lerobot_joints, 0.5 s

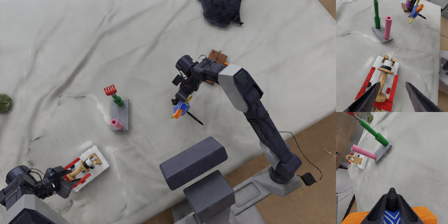R joints 14 130 -112 43 33 -14, 430 -130 108, -9 63 -77, 42 -68 -60, 20. L joints 23 109 -87 54 -36 87, 351 376 178, 2 -45 -89, -88 -43 19, 49. Camera 222 29 1070, 19 -11 -98, -50 -87 0
{"right_j1.pos": 14.0, "right_j2.pos": 130.4, "right_j3.pos": -111.8, "right_j4.pos": 42.9, "right_j5.pos": 32.6, "right_j6.pos": -14.0, "right_grip.pos": 21, "left_j1.pos": 23.4, "left_j2.pos": 108.6, "left_j3.pos": -87.2, "left_j4.pos": 53.8, "left_j5.pos": -35.5, "left_j6.pos": 86.8, "left_grip.pos": 51}

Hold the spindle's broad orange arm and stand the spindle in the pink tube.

{"right_j1.pos": 20.3, "right_j2.pos": 127.2, "right_j3.pos": -106.8, "right_j4.pos": 39.1, "right_j5.pos": 35.8, "right_j6.pos": -10.5, "right_grip.pos": 0, "left_j1.pos": 14.9, "left_j2.pos": 105.1, "left_j3.pos": -83.7, "left_j4.pos": 51.4, "left_j5.pos": -33.9, "left_j6.pos": 68.2, "left_grip.pos": 53}
